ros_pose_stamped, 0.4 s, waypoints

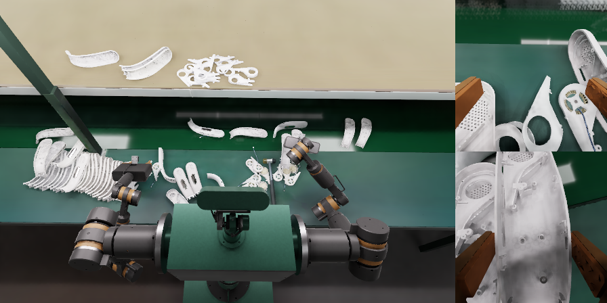R 510 -316 103, 49 -12 -87, -25 -97 0, 48. L 425 423 75, 78 -2 -62, -1 -100 2, 72. Camera -169 13 1187, 51 0 -86, 1 -100 1
right_pose: {position: {x: 0.5101, y: -0.3158, z: 0.1034}, orientation: {x: 0.958, y: -0.121, z: 0.258, w: 0.030}}
right_gripper: {position: 0.0484}
left_pose: {position: {x: 0.4247, y: 0.4227, z: 0.0750}, orientation: {x: 0.901, y: 0.002, z: 0.434, w: 0.010}}
left_gripper: {position: 0.0719}

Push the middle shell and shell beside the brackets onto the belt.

right_pose: {position: {x: 0.5715, y: -0.4180, z: 0.0983}, orientation: {x: 0.961, y: -0.095, z: 0.258, w: 0.027}}
right_gripper: {position: 0.0439}
